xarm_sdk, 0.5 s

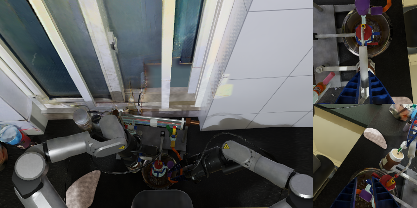R 262 -76 219, -19 83 -52, 90 36 25, 25. L 333 62 243, -4 -26 -96, -99 14 0, 12. Camera 45 -24 1316, 45 1 -89, -1 -100 -2
right.set_servo_cartesian([261.7, -76.4, 218.7, 154.1, -55.0, 133.5])
right.set_gripper_position(206)
left.set_servo_cartesian([333.3, 61.7, 243.2, 179.7, -15.3, -97.9])
left.set_gripper_position(99)

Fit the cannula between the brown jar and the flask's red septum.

right.set_servo_cartesian([261.5, -76.6, 218.7, 154.1, -54.9, 133.5])
right.set_gripper_position(213)
left.set_servo_cartesian([332.9, 61.7, 235.4, 179.8, -15.2, -98.0])
left.set_gripper_position(0)
